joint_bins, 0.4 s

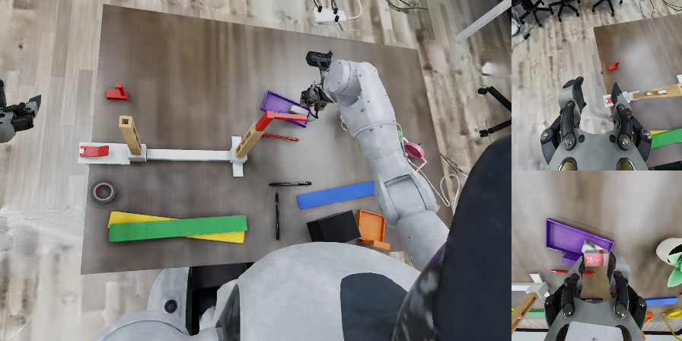R joints -33 -73 53 -61 -57 24 83, 568 -204 84, 25 0 -97, -2 -100 -1, 43. L joints -33 20 35 -108 12 -10 -24, 434 490 270, 82 -16 -56, -19 -98 0, 47. Camera 141 208 875, 24 -26 -94, -6 -96 26

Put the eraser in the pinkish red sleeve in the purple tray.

141 107 111 153 135 122 117 0 128 128 128 128 128 128 128 99
